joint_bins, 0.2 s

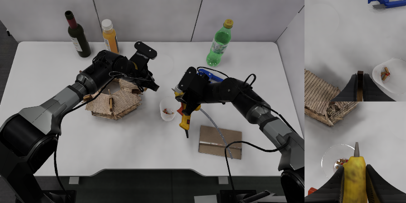R joints 19 92 -60 34 39 -64, 335 -105 173, 33 52 -79, 87 -49 3, 23. L joints -33 109 -92 -12 48 12, 387 2 181, 28 -42 -86, -67 -73 13, 6. Camera -5 -8 859, 42 0 -91, 1 -100 0

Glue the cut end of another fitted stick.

128 128 128 128 128 128 0 125 126 132 131 116 96 0
